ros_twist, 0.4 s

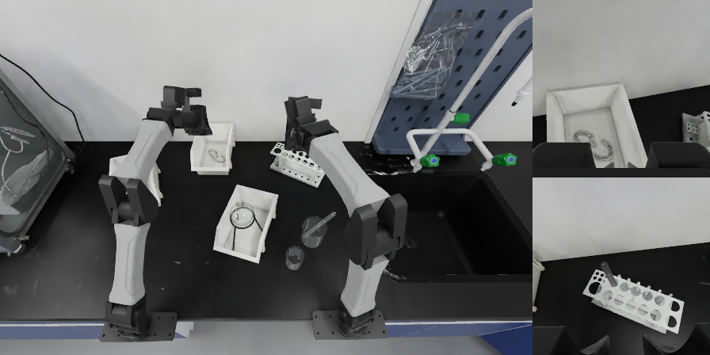R 475 -169 236, 78 -7 -63, -11 -99 -2, 36. L 595 148 191, 70 -37 -61, -30 -93 22, 14. Camera -112 -64 812, 62 0 -78, -1 -100 0

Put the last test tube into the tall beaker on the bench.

right_twist: {linear: {x: 0.129, y: 0.051, z: -0.024}, angular: {x: -0.22, y: -0.18, z: 0.18}}
right_gripper: {position: 0.036}
left_twist: {linear: {x: 0.000, y: 0.000, z: 0.000}, angular: {x: 0.00, y: 0.00, z: 0.00}}
left_gripper: {position: 0.015}
